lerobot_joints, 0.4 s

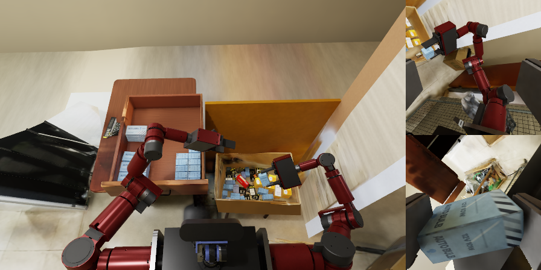R joints 149 -54 48 73 120 -86 -108, 384 -290 65, -13 91 -40, -73 -36 -58, 61. L joints -161 -117 122 -84 -59 83 -63, 382 -72 380, -2 -91 -41, -31 -39 87, 78. Camera -87 16 1184, 55 0 -84, -2 -100 -1
{"right_j1.pos": 148.7, "right_j2.pos": -53.9, "right_j3.pos": 48.2, "right_j4.pos": 72.9, "right_j5.pos": 120.2, "right_j6.pos": -85.8, "right_j7.pos": -108.4, "right_grip.pos": 78, "left_j1.pos": -160.6, "left_j2.pos": -116.7, "left_j3.pos": 121.6, "left_j4.pos": -83.8, "left_j5.pos": -59.3, "left_j6.pos": 83.1, "left_j7.pos": -63.1, "left_grip.pos": 100}

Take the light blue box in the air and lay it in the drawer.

{"right_j1.pos": 148.0, "right_j2.pos": -57.9, "right_j3.pos": 54.1, "right_j4.pos": 74.3, "right_j5.pos": 127.2, "right_j6.pos": -81.7, "right_j7.pos": -94.2, "right_grip.pos": 73, "left_j1.pos": -160.6, "left_j2.pos": -116.7, "left_j3.pos": 121.6, "left_j4.pos": -83.8, "left_j5.pos": -59.3, "left_j6.pos": 83.1, "left_j7.pos": -63.1, "left_grip.pos": 98}
